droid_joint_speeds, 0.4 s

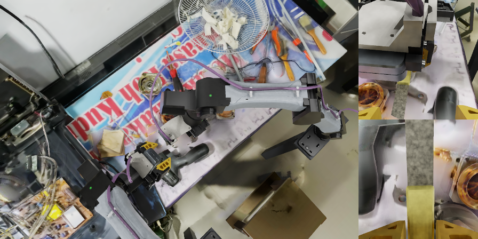R joints 47 133 132 -78 -7 -38, 322 62 131, 4 22 -97, 100 -8 2, 16. L joints 4 102 77 -77 71 101, 306 175 197, 0 -95 -32, -100 -1 4, 46. Camera 198 212 958, 18 -18 -97, -68 -73 1

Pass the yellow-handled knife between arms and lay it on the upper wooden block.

[-0.02, -0.02, -0.04, -0.02, -0.01, -0.12, 1.00, -0.06, -0.03, -0.10, 0.24, 0.01, -0.18, 0.52]
